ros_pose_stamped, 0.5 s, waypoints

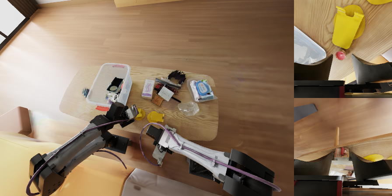R 114 -45 23, -1 -3 -100, 24 97 -3, 63. L 174 258 33, 44 -21 -87, -75 -62 -23, 64. Camera 54 -2 728, 38 19 -90, 23 -97 -11
right_pose: {position: {x: 0.1138, y: -0.0450, z: 0.0234}, orientation: {x: -0.121, y: -0.993, z: 0.013, w: 0.003}}
right_gripper: {position: 0.0630}
left_pose: {position: {x: 0.1743, y: 0.2575, z: 0.0330}, orientation: {x: -0.865, y: 0.433, z: -0.254, w: 0.004}}
left_gripper: {position: 0.0638}

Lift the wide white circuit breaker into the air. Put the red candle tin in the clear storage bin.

right_pose: {position: {x: 0.1142, y: -0.0450, z: 0.0233}, orientation: {x: -0.120, y: -0.993, z: 0.013, w: 0.003}}
right_gripper: {position: 0.0540}
left_pose: {position: {x: 0.1742, y: 0.2572, z: 0.0307}, orientation: {x: -0.865, y: 0.435, z: -0.252, w: 0.003}}
left_gripper: {position: 0.0542}
